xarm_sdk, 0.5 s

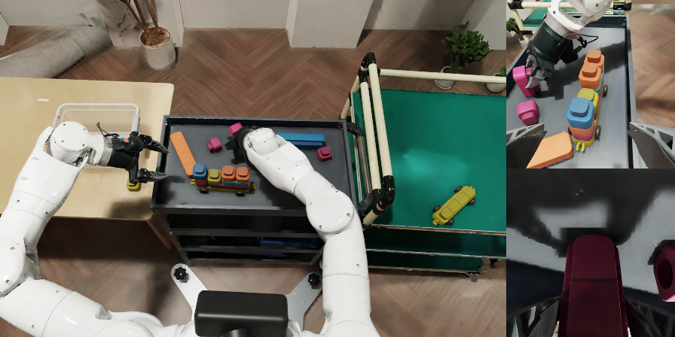R 686 53 137, 62 35 -70, -50 87 -1, 42. L 470 243 298, 16 -77 -62, -98 -17 -4, 67. Camera 8 -3 1199, 45 0 -89, 4 -100 3
right.set_servo_cartesian([686.2, 53.1, 137.3, -179.3, 45.6, -149.5])
right.set_gripper_position(475)
left.set_servo_cartesian([469.8, 243.4, 298.0, -176.5, -51.7, -82.9])
left.set_gripper_position(759)

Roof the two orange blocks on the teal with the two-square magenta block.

right.set_servo_cartesian([677.1, 52.6, 179.5, -191.8, 38.4, -166.9])
right.set_gripper_position(0)
left.set_servo_cartesian([469.8, 243.7, 297.7, -176.5, -51.7, -82.9])
left.set_gripper_position(772)
